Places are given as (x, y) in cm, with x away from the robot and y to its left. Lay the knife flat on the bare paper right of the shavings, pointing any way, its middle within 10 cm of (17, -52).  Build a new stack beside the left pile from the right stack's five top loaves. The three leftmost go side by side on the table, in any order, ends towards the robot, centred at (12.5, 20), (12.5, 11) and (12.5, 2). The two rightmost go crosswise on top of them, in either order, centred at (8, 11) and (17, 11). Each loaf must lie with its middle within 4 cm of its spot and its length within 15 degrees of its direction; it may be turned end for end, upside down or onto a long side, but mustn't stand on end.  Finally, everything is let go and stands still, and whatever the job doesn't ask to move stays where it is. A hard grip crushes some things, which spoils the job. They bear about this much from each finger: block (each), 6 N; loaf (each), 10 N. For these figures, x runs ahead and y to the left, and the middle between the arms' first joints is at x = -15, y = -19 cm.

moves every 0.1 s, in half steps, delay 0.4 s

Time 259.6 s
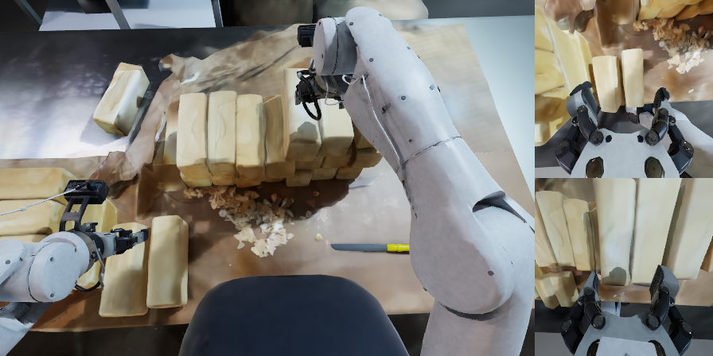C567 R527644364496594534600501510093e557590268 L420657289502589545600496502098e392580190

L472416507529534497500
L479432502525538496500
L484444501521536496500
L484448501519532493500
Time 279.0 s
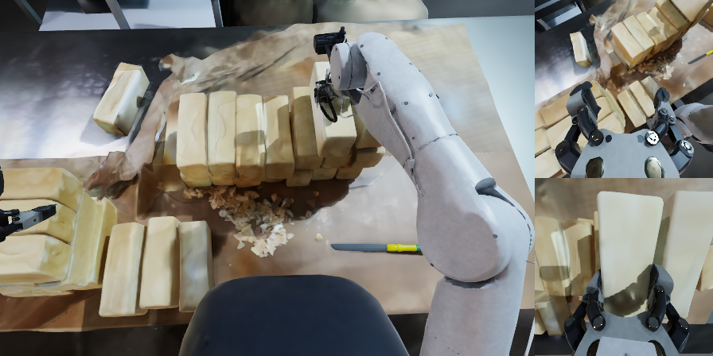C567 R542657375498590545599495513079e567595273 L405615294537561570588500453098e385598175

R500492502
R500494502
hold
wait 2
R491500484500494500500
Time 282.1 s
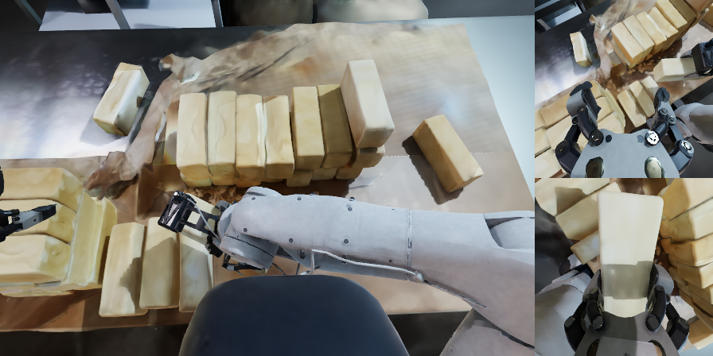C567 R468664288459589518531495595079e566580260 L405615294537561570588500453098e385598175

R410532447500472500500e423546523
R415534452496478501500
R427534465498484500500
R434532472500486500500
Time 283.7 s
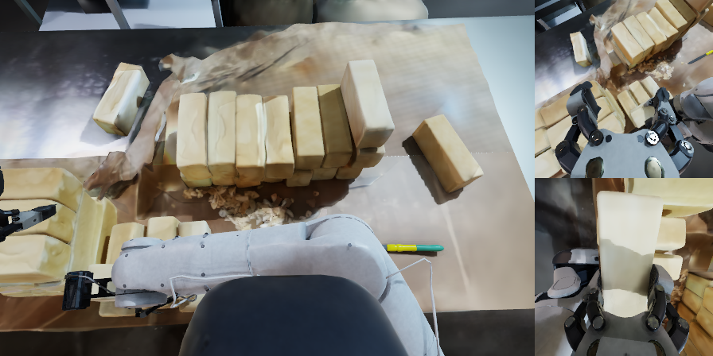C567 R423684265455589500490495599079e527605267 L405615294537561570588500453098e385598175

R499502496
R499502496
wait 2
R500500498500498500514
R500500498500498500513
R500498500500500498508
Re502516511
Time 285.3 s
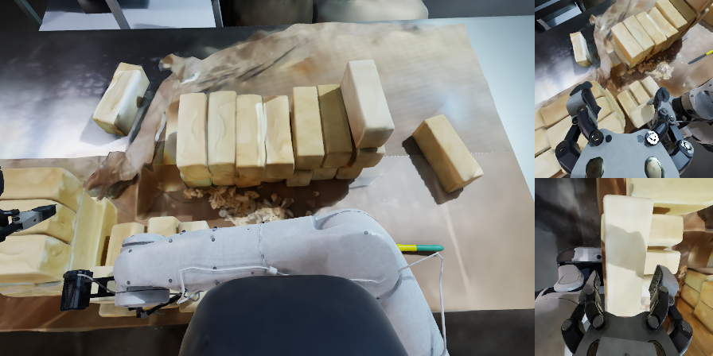C567 R429673266455589500492496600091e535603270 L405615294537561570588500453098e385598175

R612472587500528500500
R614476592502528500500
R616480592502528498500
R616480590502528498500
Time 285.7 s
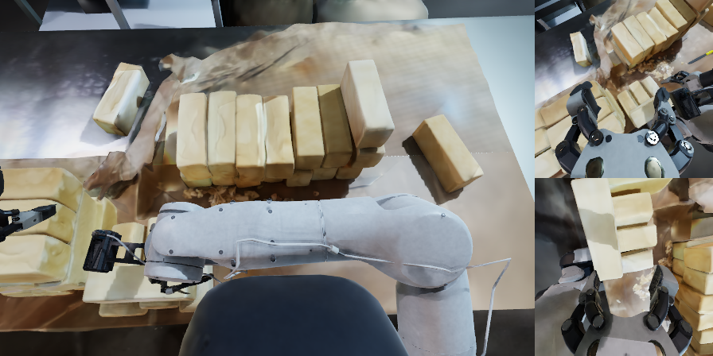C567 R449660281456589509513496599091e554598273 L405615294537561570588500453098e385598175

R616480592500528498500e587516493
R616478592500530498500e581520492
R614480590500530500500
R614480592500528500500
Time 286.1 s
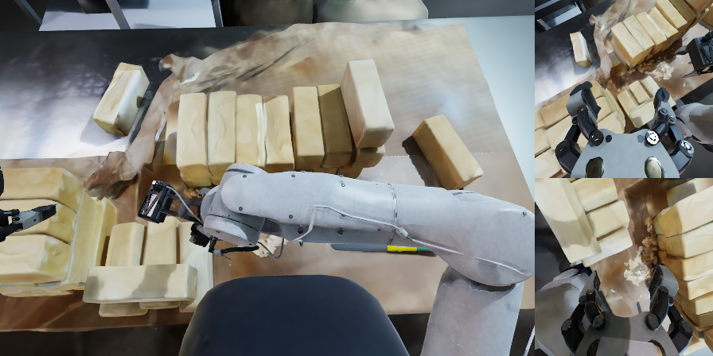C567 R471656299458589518532496595091e574597273 L405615294537561570588500453098e385598175

R617478594500530500500
R617478592500530500500
R618478590500530498500
R617480592500530498500
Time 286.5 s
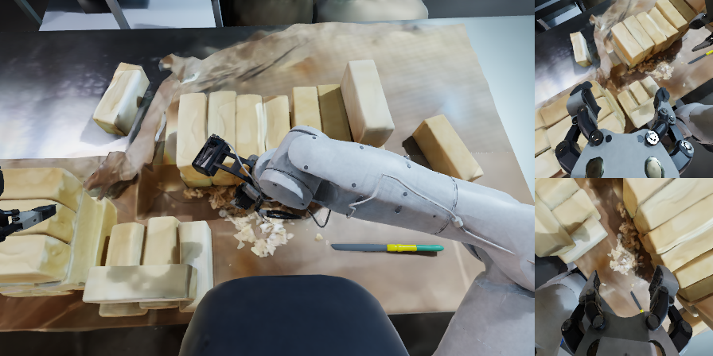C567 R494652317462589526549496587091e588599270 L405615294537561570588500453098e385598175

R617480592502530498500
R620482591500532498500
R620490589500534498500
R622498591500538500500
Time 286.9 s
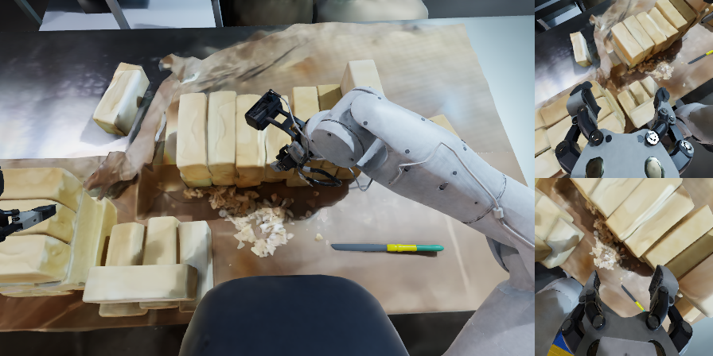C567 R516647335468589533566496575091e597601267 L405615294537561570588500453098e385598175

R620512589498544500500
R617520586498548498500
R599524573498542498500
R586522562498536498500
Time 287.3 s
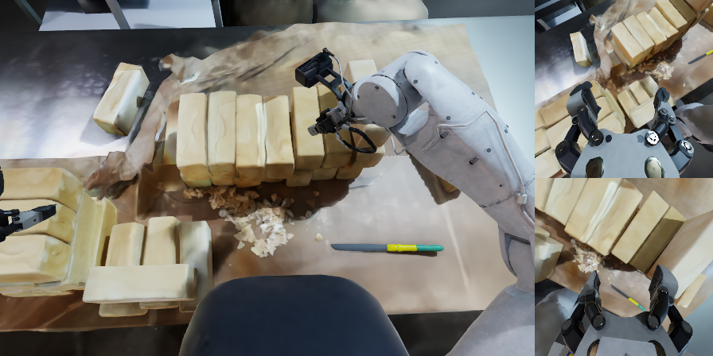C567 R539644354476588541582496558091e599602267 L405615294537561570588500453098e385598175

R570518549498528498500
R558516541498524498500
R533512522498514498500
R513510504
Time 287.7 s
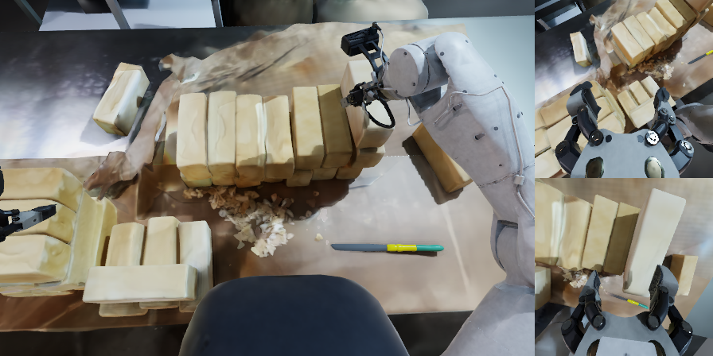C567 R559647369489588546595496531091e596605269 L405615294537561570588500453098e385598175

R504506499
R504506499e496494499
R504506499
R504502499
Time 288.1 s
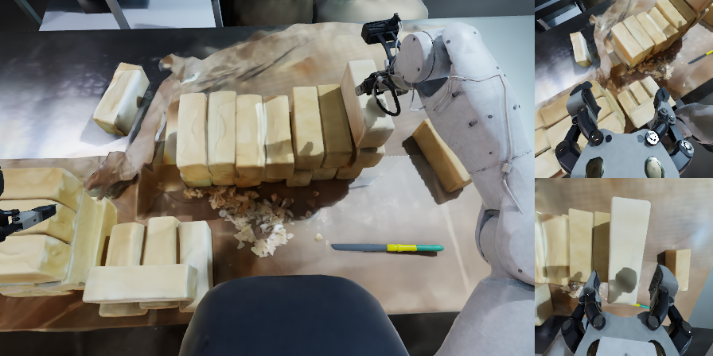C567 R566648375494588547598496521091e593606272 L405615294537561570588500453098e385598175

R502500498
hold
hold
hold
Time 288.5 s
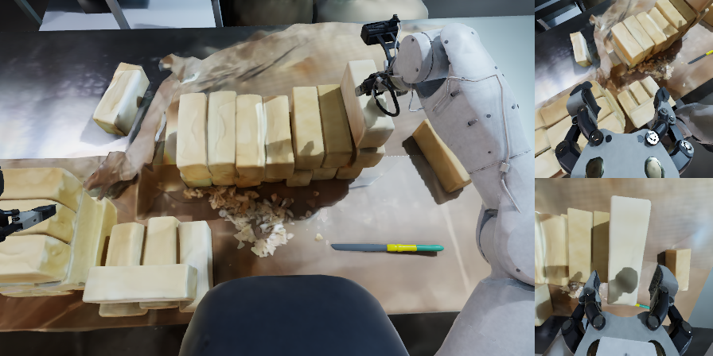C567 R567649375494588547598495521091e592605272 L405615294537561570588500453098e385598175

hold
hold
hold
R499508514
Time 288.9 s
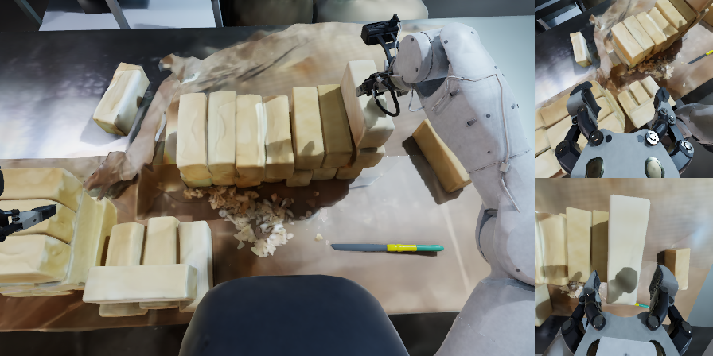C567 R567649375495588546598495521091e592605272 L405615294537561570588500453098e385598175

R497518528
R494528531500502500500
R493530529498504500500
R495532517
R497536508
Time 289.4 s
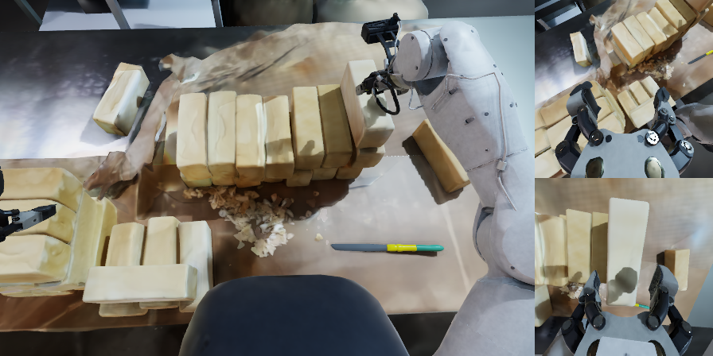C567 R567650377495588547598495521091e589606273 L405615294537561570588500453098e385598175

R501534504
R503532505
R503528505
R503526505
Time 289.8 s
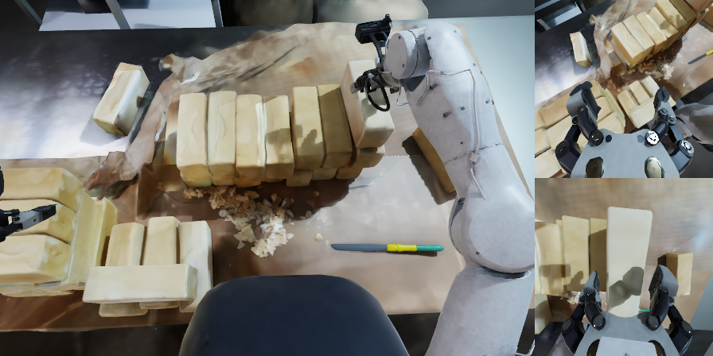C567 R565655382495588546598495519091e584610277 L405615294537561570588500453098e385598175

R502516502
R502508500
hold
hold
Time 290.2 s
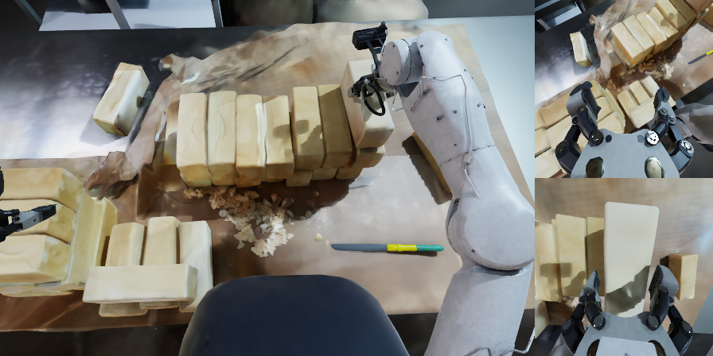C567 R565660383495589546598495519091e584612277 L405615294537561570588500453098e385598175

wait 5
R502500500500500500495
R502500500500500500495
R500500500500500500493
R500500500500500500493
R500500500500500500493
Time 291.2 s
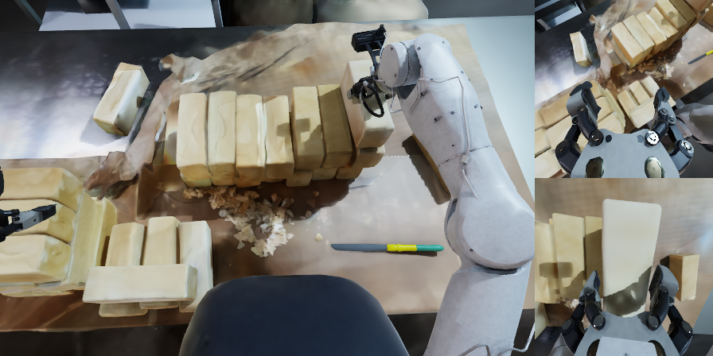C567 R565661383496589546598495519090e584612278 L405615294537561570588500453098e385598175

R500500500500500500493
R500500500500500500493
R500500500500500500493
R500500500500500500493
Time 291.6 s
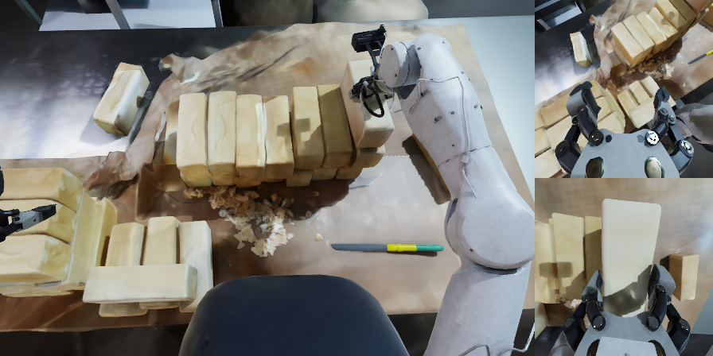C567 R566661383496589546598495519081e585612278 L405615294537561570588500453098e385598175

R500500500500500500493
R500500500500500500495
R500500500500500500506
hold
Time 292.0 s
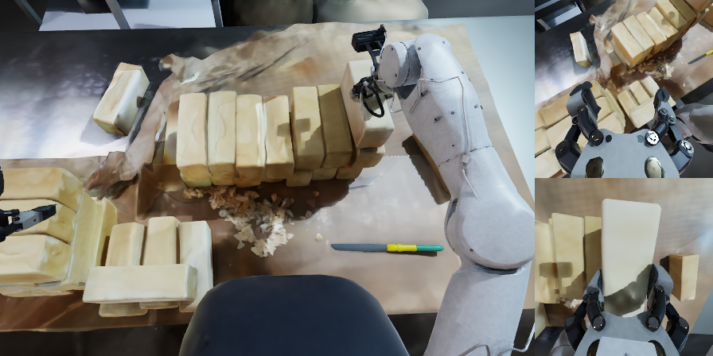C567 R566661383496589546598495519077e585612278 L405615294537561570588500453098e385598175

hold
hold
hold
R500496500
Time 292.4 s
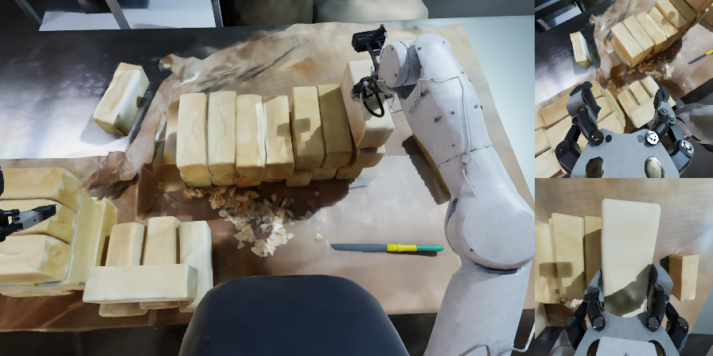C567 R566661383496589546598495519076e585612278 L405615294537561570588500453098e385598175

R500492500
R501482496
R499474494
R498466489
R501466486
R501476492
R500486498
R498492500
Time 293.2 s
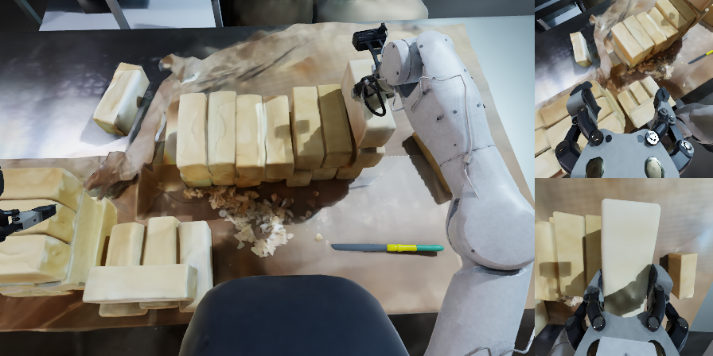C567 R566659381496589545598494519076e585611277 L405615294537561570588500453098e385598175

R500492500
R500492500
R500492500
R500494502
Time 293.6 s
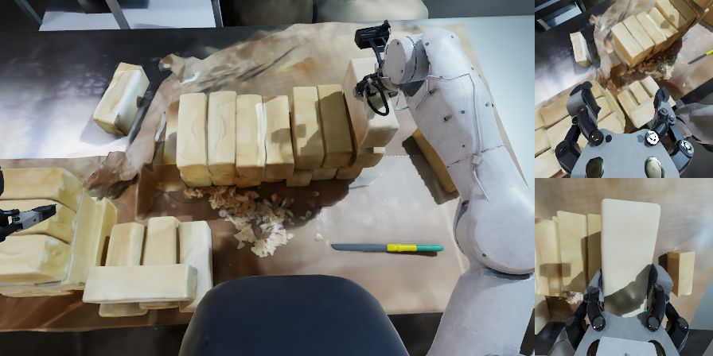C567 R566657380496589545598495520076e586610276 L405615294537561570588500453098e385598175

R500496502
hold
R496500499
hold
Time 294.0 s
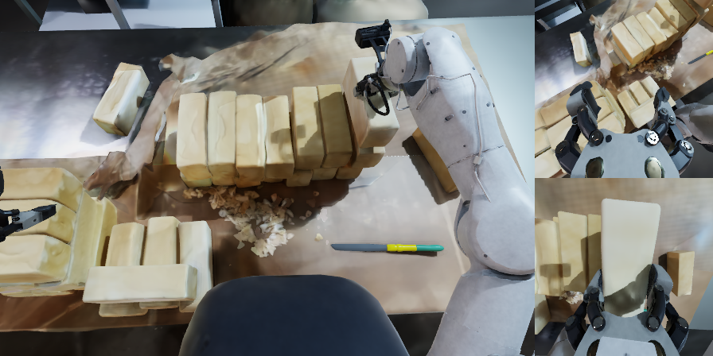C567 R566656380496589546598495519076e587609276 L405615294537561570588500453098e385598175

hold
hold
hold
R488498486502496500500
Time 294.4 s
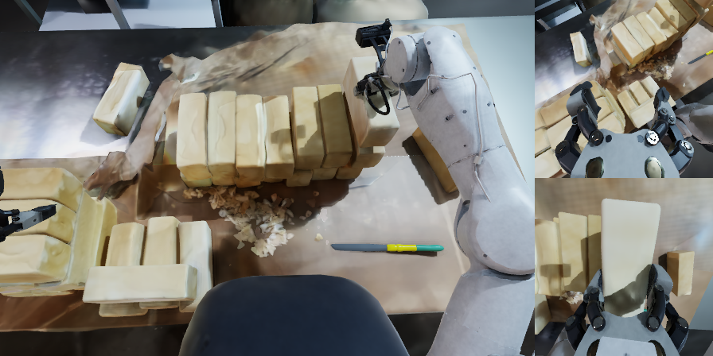C567 R566656380496589546598495519076e587609275 L405615294537561570588500453098e385598175

R477498469502492500500
R468498452500488500500
R463498445500486500500
R450498430500480500500
R442498418500476500500
R435496409500476500500
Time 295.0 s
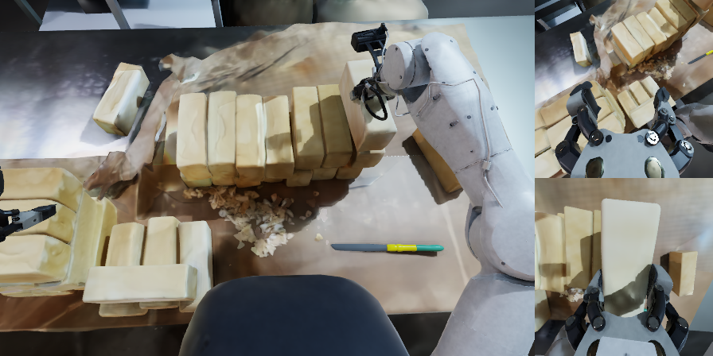C567 R562656374493589546597495524076e593607272 L405615294537561570588500453098e385598175

R434496405502476500500
R430496404502474500500
R432496404500474500500
R430496404500474500500
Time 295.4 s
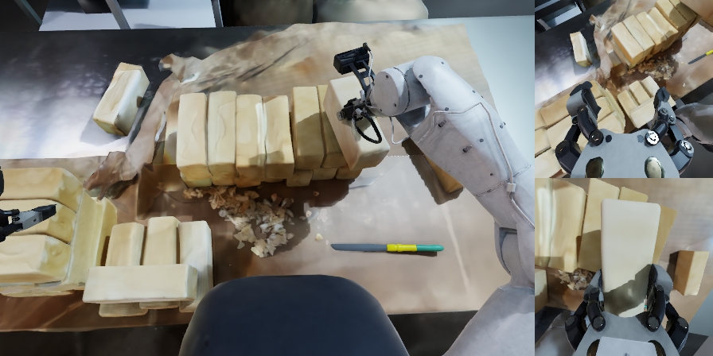C567 R551655359487589544593495537076e601605266 L405615294537561570588500453098e385598175

R430498404500474500500
R425500411500472500500
R419502418502472500500
R407508432502470500500
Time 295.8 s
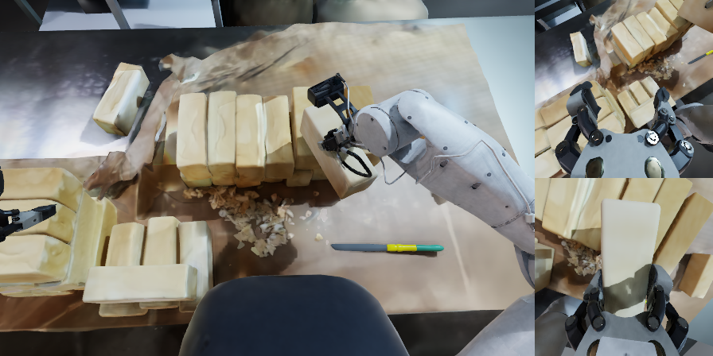C567 R536655339479589541584495553076e607603261 L405615294537561570588500453098e385598175

R397514441500468500500
R390522454498468500500
R389524460498466500500
R388524466500468500500e432516549
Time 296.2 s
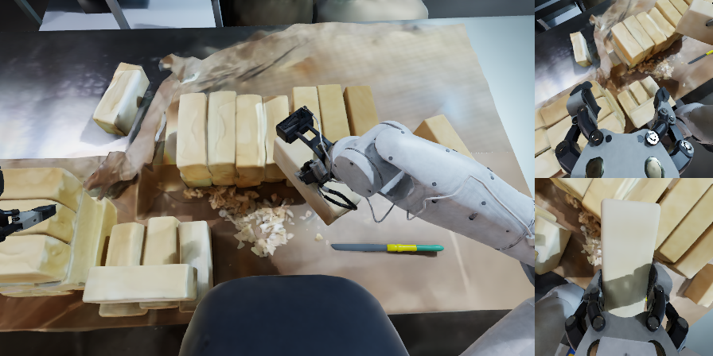C567 R520655323471588537572495569076e605602262 L405615294537561570588500453098e385598175

R388522466500470500500e429520546
R387524463498468500500
R389522464498468500500
R390522466500468500500
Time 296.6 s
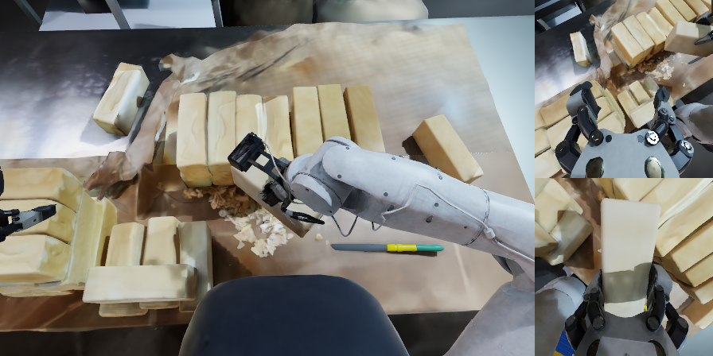C567 R497659314464588530554494584076e593601269 L405615294537561570588500453098e385598175

R388522466500468502500
R388522466498468502500
R388522468500468500500
R390524466500472500500e401536511
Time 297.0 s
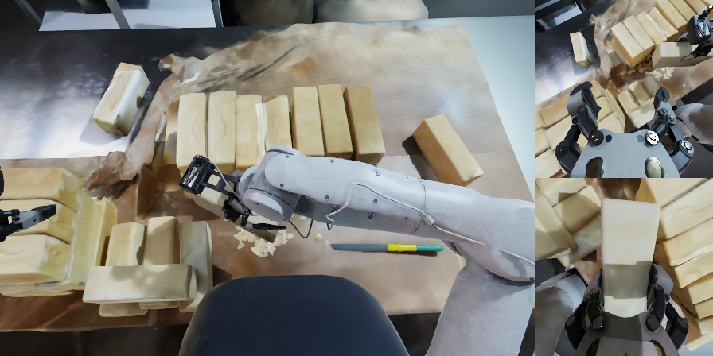C567 R474663307458589520533495594076e576604276 L405615294537561570588500453098e385598175

R393526464498472500500e400540504
R403530464498476500500
R412530470500482500500
R428532473498486502500
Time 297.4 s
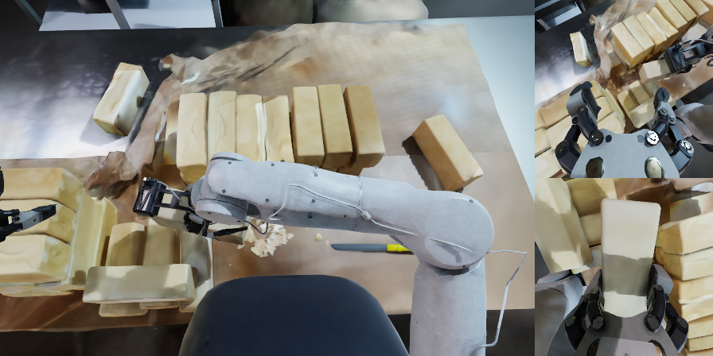C567 R452667300455589510511494599076e557607278 L405615294537561570588500453098e385598175

R438532475498490502500
R449528481500492500500
R453526481500492500500
R464526485500494500500e463532489
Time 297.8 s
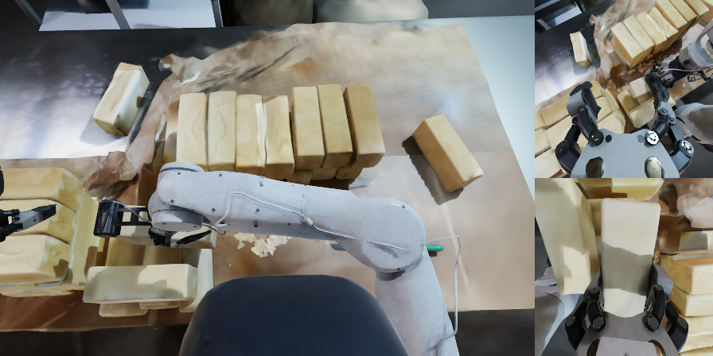C567 R434672294453588502495495600076e540613277 L405615294537561570588500453098e385598175

R472530487e471534493
R482530487496498499500
R488530488
R493528495
